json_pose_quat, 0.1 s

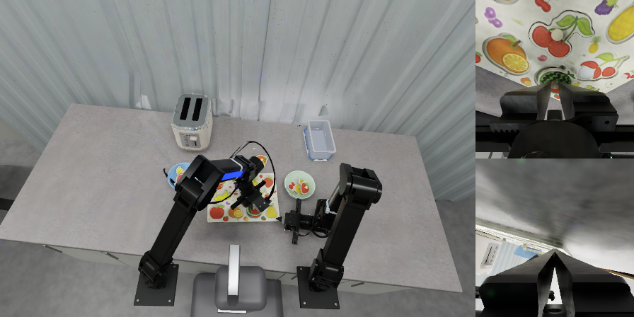R 234 -165 18, 28 79 -54, -95 14 -29, 0. L 280 -55 33, -27 -26 -93, 65 -76 2, 11. Camera -104 19 1037, 52 -1 -86, 2 -100 2
{"right": {"position": [0.234, -0.165, 0.018], "rotation": [0.433, -0.624, 0.618, 0.205], "gripper": 0.000}, "left": {"position": [0.280, -0.055, 0.033], "rotation": [0.077, 0.921, 0.340, -0.174], "gripper": 0.011}}

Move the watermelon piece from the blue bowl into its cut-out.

{"right": {"position": [0.232, -0.173, 0.006], "rotation": [0.402, -0.635, 0.633, 0.186]}, "left": {"position": [0.274, -0.054, 0.031], "rotation": [0.071, 0.919, 0.338, -0.190], "gripper": 0.000}}
